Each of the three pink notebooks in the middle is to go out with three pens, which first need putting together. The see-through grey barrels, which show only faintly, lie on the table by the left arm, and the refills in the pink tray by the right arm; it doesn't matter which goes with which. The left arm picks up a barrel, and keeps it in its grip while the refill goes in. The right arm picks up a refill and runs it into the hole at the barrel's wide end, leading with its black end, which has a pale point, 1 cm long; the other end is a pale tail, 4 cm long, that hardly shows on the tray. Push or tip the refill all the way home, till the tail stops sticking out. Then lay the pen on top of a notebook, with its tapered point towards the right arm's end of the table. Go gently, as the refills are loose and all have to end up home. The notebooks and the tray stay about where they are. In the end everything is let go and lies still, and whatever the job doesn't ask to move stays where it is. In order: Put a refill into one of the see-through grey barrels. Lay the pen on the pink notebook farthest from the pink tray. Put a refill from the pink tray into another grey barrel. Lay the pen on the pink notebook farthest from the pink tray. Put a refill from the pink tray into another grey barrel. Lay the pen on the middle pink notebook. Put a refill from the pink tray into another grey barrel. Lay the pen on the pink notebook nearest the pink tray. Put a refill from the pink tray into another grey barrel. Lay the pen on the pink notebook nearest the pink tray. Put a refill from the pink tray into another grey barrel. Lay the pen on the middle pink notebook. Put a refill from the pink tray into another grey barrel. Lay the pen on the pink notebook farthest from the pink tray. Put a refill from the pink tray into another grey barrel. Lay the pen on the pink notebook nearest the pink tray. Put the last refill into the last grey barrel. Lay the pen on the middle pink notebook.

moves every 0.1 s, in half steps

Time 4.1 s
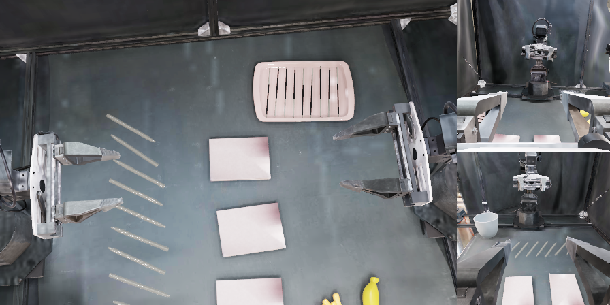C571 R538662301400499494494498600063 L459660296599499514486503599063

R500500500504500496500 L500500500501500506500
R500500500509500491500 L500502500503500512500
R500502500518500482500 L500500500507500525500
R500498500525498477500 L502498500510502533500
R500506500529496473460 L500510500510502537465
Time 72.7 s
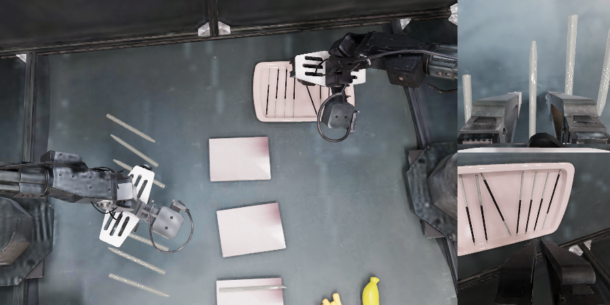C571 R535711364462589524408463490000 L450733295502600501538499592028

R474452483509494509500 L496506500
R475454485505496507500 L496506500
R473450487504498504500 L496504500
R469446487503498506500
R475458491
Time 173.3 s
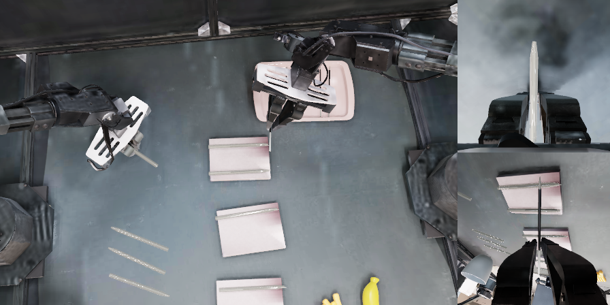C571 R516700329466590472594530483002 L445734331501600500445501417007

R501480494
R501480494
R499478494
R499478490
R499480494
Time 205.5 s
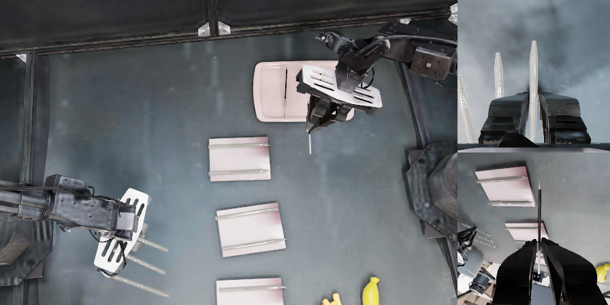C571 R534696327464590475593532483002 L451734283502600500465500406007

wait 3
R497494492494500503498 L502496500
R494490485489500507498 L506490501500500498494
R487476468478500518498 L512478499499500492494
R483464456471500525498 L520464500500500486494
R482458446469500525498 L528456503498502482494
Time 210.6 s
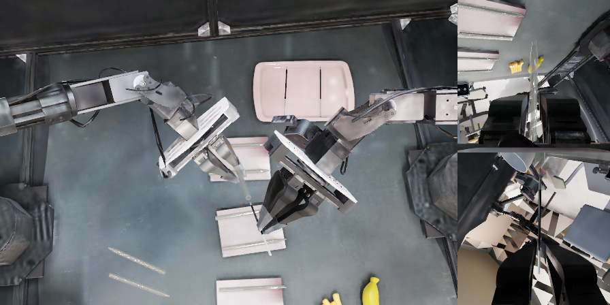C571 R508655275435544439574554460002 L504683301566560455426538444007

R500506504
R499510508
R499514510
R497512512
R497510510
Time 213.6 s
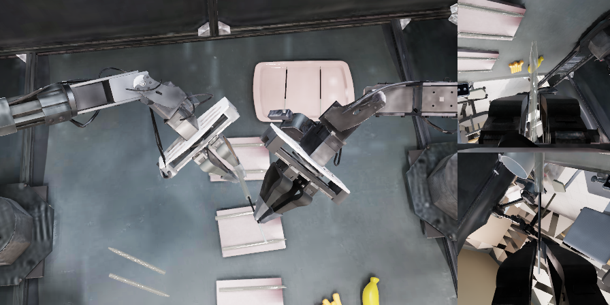C571 R508660279434544439574554460002 L504683301566560455426538444007

R499508506
R496514514
R496522520
R495524524
R493526525
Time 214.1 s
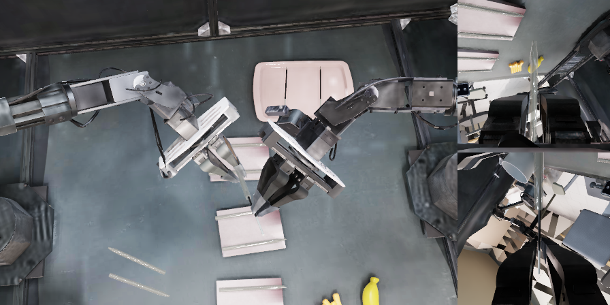C571 R507664283434544439574555460002 L504683301566560455426538444007

R493524525
R495524524
R496518518
R497514512
R500508504500498500514
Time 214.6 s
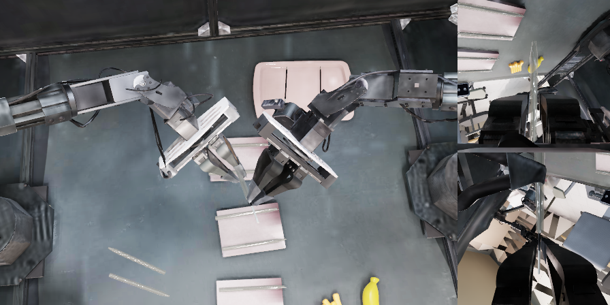C571 R505668287434544439574555460004 L504683301566560455426538444007

R500502500500498500508
hold
hold
hold
hold
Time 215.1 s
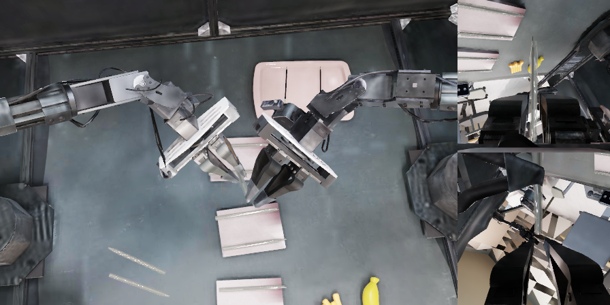C571 R506669287435544439574554461010 L504683301566560455426538444007

hold
R506496505
R511492509
R516488516
R518484516
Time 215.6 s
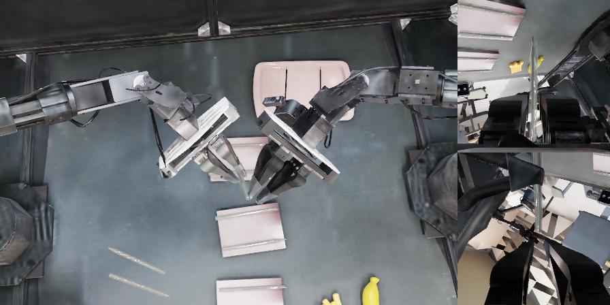C571 R507668289435544438574554461010 L504683301566560455426538444007

R521486514
R519488512
R517488510
R515488510
R515490510
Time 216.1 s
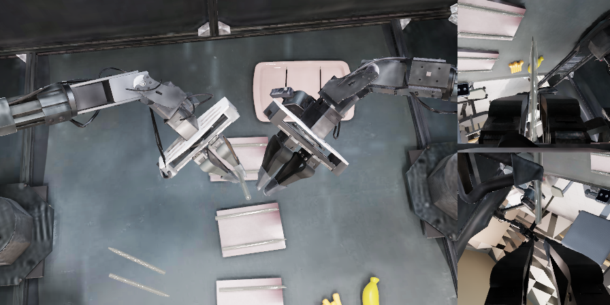C571 R510666291435544438574555461010 L504683301566560455426538444007

R513492509
R509494505
R506496503
R506496499
R504498500
R504498500
R504498500
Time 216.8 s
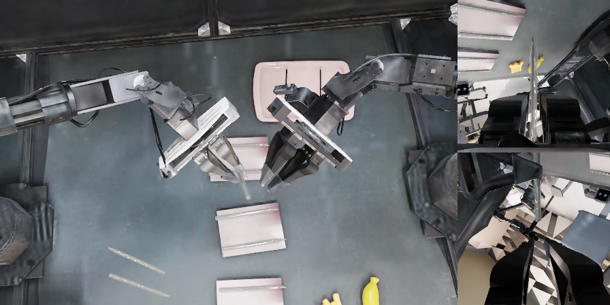C571 R511665292435544438574555461010 L504683301566560455426538444007

hold
hold
hold
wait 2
R505502509504500496500 L500500500506502501494
R510502517509500491500 L500502498510506501494
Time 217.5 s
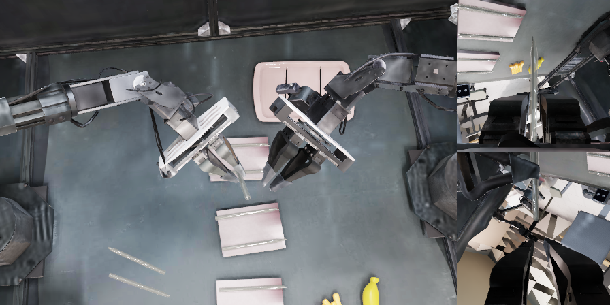C571 R512665293436546439575553461010 L503683301565561455426539445007

R520500540520500484500 L501500492522514504494
R527494561528498479500 L501496488532520506494
R532492574530496479500 L504500478532522506494
R534494578528496481500 L505504474528520505494
R536496578524496483500 L505506476526518505494
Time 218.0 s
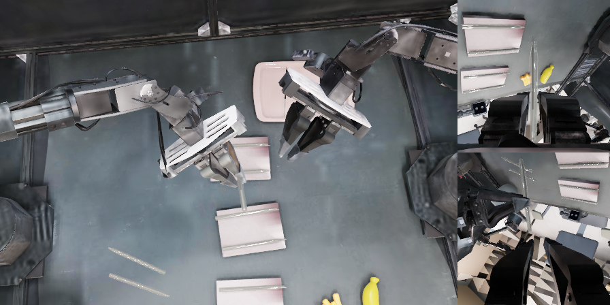C571 R520667306446566448584546472010 L503684299557572461418545463007

R520496553515498490500 L504506484518512504494
R521504551513498489500 L504510482515512506494
R524514559517498488500 L504514478519516506494
R530518574520498484500 L505518472521518506494
R518512556515498490500 L505518474515514506494
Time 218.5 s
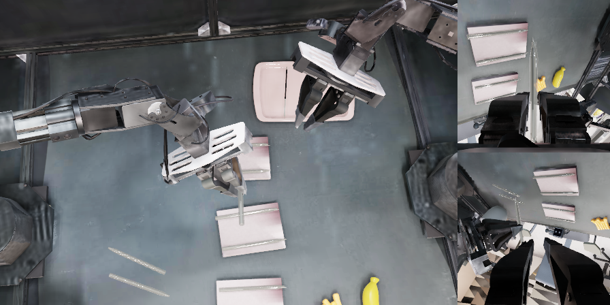C571 R526669319454577456589540477010 L503685295551579465414546479007

R518520552513498489500 L507520477515514506494
R520530557515496488500 L507526477519516508494
R527538567518496486500 L505528470521520508494
R517526550513498489500 L507522475515514506494
R517530548513498489500 L507522475515514506494
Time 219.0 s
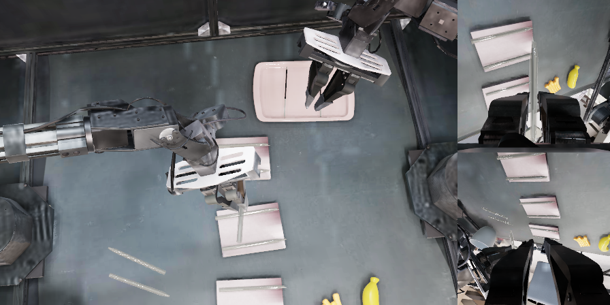C571 R532676330463585464593533482010 L504689290544585470410544494007

R518538552515496490500 L507526477517516508494
R523548561515496488500 L507528471519520510494
R517538548511498489500 L505522476515516508494
R519542544511498489500 L505522476515516508494
R523550547511498487500 L507524477517518508494
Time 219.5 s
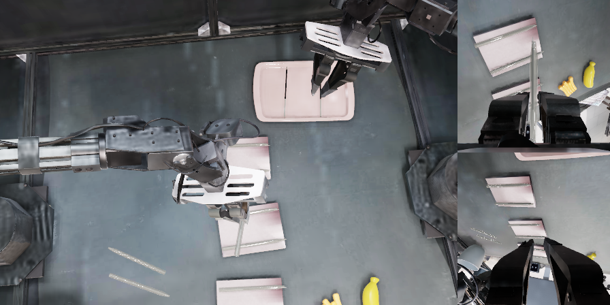C571 R537684340471591472595527486010 L504693285535590475408539510007

R528558557514498485500 L505528470519520510494
R521544545511498489500 L505524476513516508494
R519544542511498489500 L505522476513516508494
R521554545512496485500 L507524477515518508494
R526562555514496483500 L505528470517522510494
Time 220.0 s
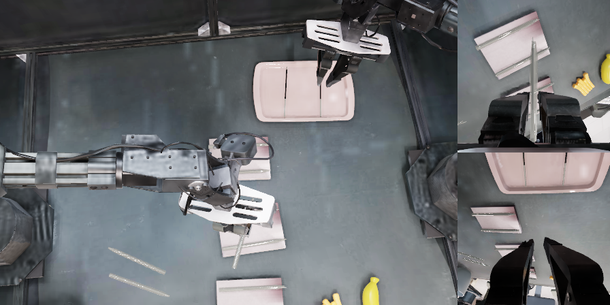C571 R542695350480596480598519490010 L505698280527594481408531524007

R520546540511498487500 L505522474513518508494
R520550538513498487500 L505520476513518508494
R520562538516496484500 L507522477515520508494
R521572543518496480500 L505526470517524510494
R515552530514496485500 L505520476513520508494
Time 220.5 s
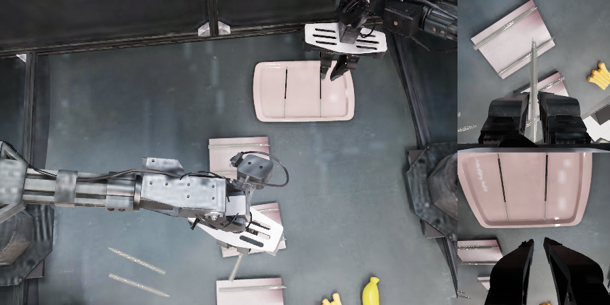C571 R547707359491599490599508492010 L505702274518597487411522539007

R510556521513496487500 L505524474513520509494
R506568515514496485500 L507526475515524512494
R505572513514496483500 L505526470517524512494
R501568506509496489500 L504530460517530514494
R500566502507498495500 L505534458518534518494
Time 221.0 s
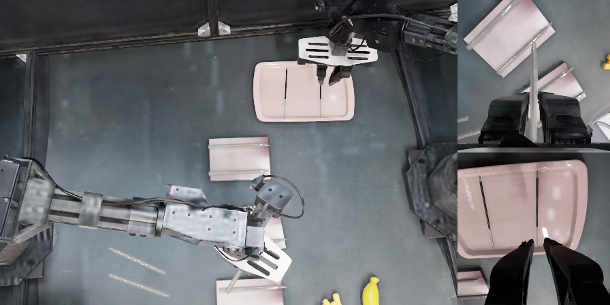C571 R549721363500600498600500494010 L506708268507600494418509556007

R500550500 L505538454517540514494
R498534498 L505538452513542509494
R498518498 L507538453508544505494
R498510496 L507538453504546500494
R496504496 L509536455504546498494
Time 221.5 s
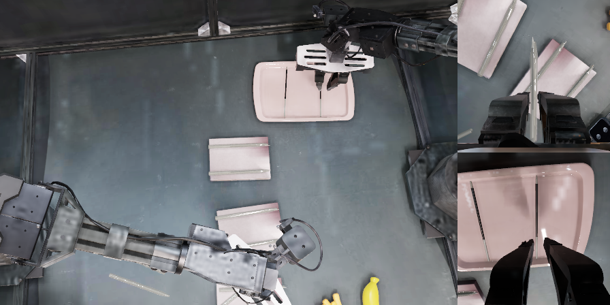C571 R549726363500600499600500493009 L506716259499600499441500580007

R496504496 L509536457502546498494
R496504496 L508530461502544498494
R498504498 L506526466502544498494
L507522475502546498494
L506518479502546496494
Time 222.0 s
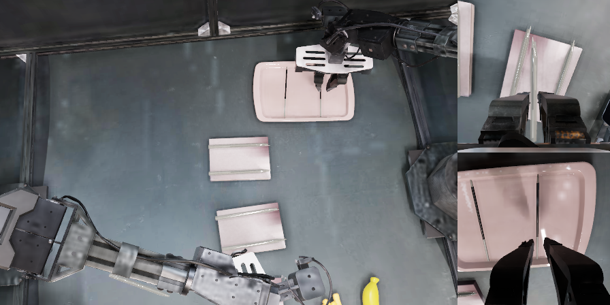C571 R549726363501600500600499494009 L507723252499600500472500596007

L506520487502542496494
L505522492502538498494
L500520496502524500494
L498518498502512500494
L498518498
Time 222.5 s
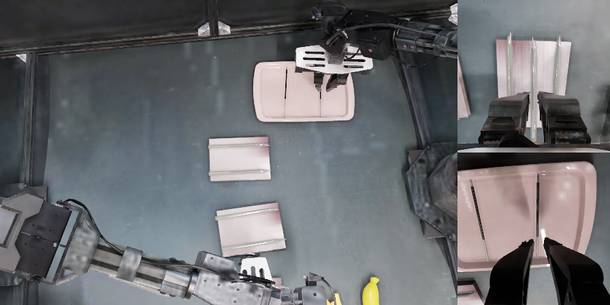C571 R549726363501600500600499494009 L508726251500600500492500600007

L496524498
L496522498502504500494
L496522498
L494524499
L494520499
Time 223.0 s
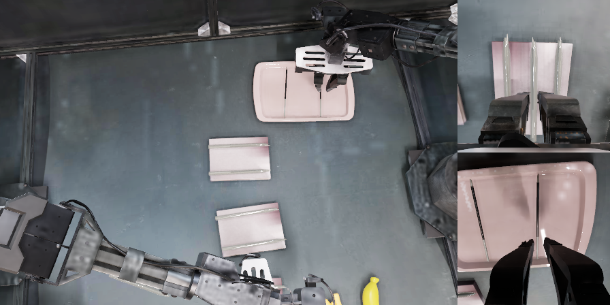C571 R549727363501600500600499494009 L509729250501600499493501600007

L494514499
L494510499
L494508499
L494508499
L496506500
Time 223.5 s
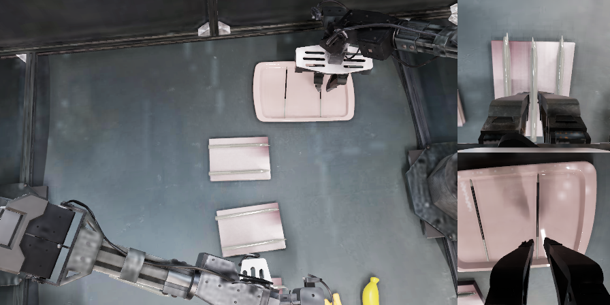C571 R549727363501600500600499494009 L508730251500600500493500600007

L496504498502502502514
L498502498502502500514
L500500498500502500510
hold
hold
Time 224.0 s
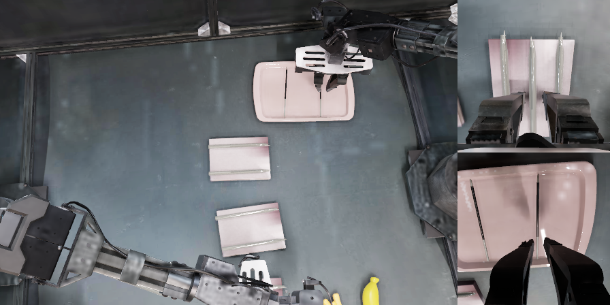C571 R549727363501600500600499494009 L508731250500600501495499600019

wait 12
R500504500 L500490500
R498510500 L500482500
R500520500498502500500 L498464500
R500528500 L498448502500502498500
R500532500 L475444503498514496500
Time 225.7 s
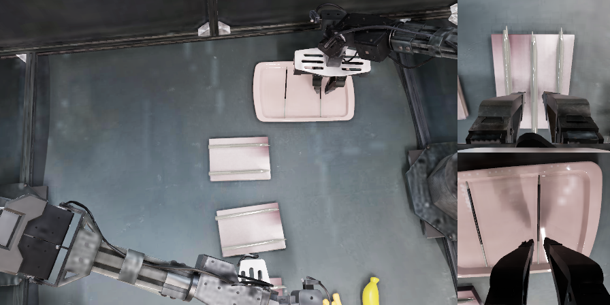C571 R549730363501600499600499494009 L506727251498600501496499600019

R500532500 L455446507498528496500
R502524500 L432466511498532496509
R502514500 L418484511500530498509
R502508500 L413492508500528500505
R502506500 L439494505500518500500
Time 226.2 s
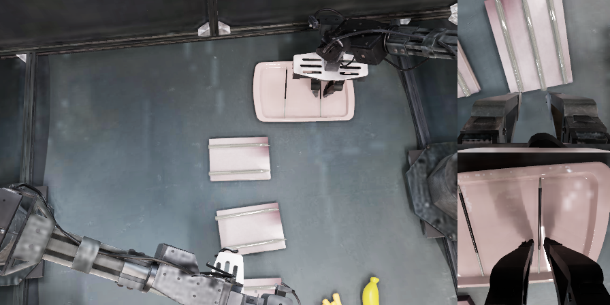C571 R549734363501600499600499493009 L493722253500600501518499598028

L437496507500516500500
L426500510500516500500
L414500511500518500500
L431500506500514500500
L431502508500510500500
